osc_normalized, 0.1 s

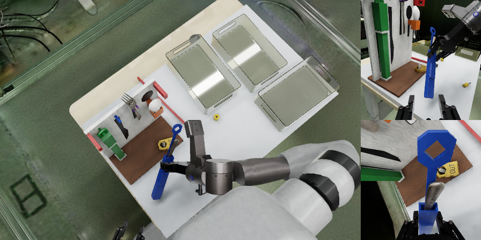R 285 -65 129, 54 24 -81, -44 -74 -51, 30. L 206 133 132, 51 -86 -8, -85 -51 13, 42. Camera 109 34 1206, 23 -20 -95, -64 -77 0

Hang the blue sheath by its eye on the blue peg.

[0.023, 0.010, 0.028, -0.050, -0.047, 0.046, 1.00, 0.000, 0.000, 0.000, 0.000, 0.000, 0.000, -0.24]
